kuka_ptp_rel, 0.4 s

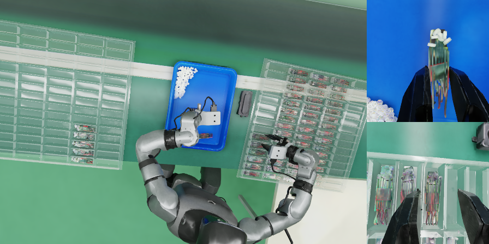R joints -56 -62 60 43 29 -35 75, 286 -194 59, -3 59 -81, 96 25 15, 38. L joints -52 44 -41 -18 14 80 -75, 281 97 46, 13 -31 -94, -92 -39 0, 19. Camera 341 302 991, -12 -17 -98, 39 -91 11

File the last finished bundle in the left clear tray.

L: PTP_REL {A1 -2.70, A2 1.84, A3 -0.54, A4 -1.74, A5 -0.64, A6 2.27, A7 -2.51}
L: GRIP(0.0)
